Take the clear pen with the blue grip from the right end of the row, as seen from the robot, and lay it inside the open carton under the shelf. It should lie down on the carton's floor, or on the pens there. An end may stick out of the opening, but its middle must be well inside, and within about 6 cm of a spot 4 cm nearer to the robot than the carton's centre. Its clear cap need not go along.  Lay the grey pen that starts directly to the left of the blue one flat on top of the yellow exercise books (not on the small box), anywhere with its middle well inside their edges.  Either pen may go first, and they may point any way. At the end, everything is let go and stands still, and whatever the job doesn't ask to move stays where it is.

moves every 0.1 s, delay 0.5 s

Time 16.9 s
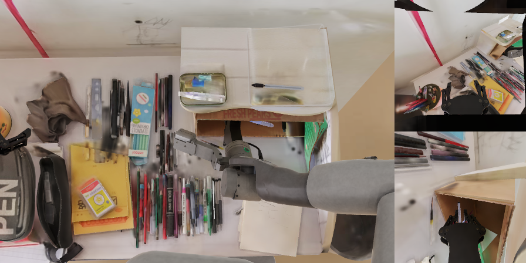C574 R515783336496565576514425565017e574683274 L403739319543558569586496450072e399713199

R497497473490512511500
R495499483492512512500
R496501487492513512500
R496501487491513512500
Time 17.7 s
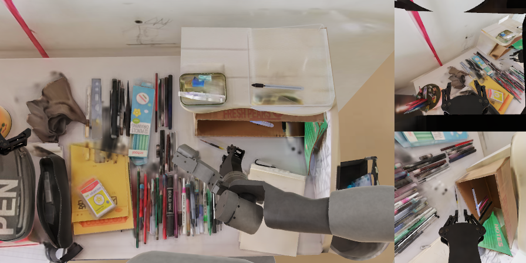C574 R513780313498580560545447572017e586690265 L403739319543558569586496450072e399713199

R496501486492513512500
R496501487492513512500
R496501486491512512500e509510483
R496501487492512512500e509510482
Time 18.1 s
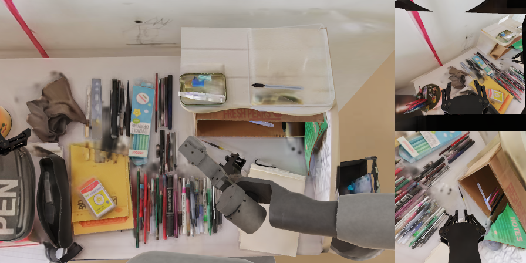C574 R512780307494586551565465568017e589693261 L403739319543558569586496450072e399713199

R496502486492513512500
R496501486491513512500
R496500486491512512500
R496501487492512512500
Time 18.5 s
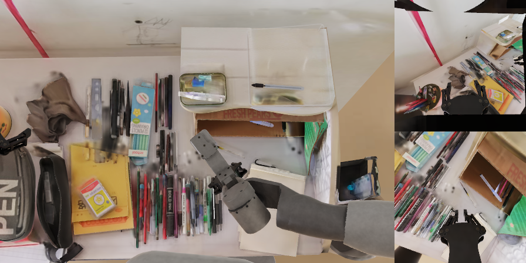C574 R510780302488590542581484557017e593695256 L403739319543558569586496450072e399713199

R496501486492513512500
R496501486492513512500
R496501487492511511500
R498501489493509509500
